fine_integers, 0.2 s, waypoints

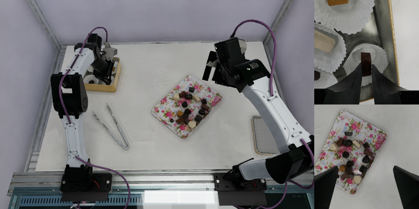R 327 -216 258, 68 -9 -72, -24 -96 -10, 87. L 472 260 43, 23 -22 -95, -35 -93 13, 14. Camera -171 0 948, 49 2 -87, 0 -100 -2
32677,-21608,25782,-28822,4185,-11640,8735,47243,25995,4297,28907,-4931,3900,1403

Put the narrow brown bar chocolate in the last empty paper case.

32694,-21602,25797,-28799,4187,-11661,8740,47262,25996,2869,28940,-4882,3394,800
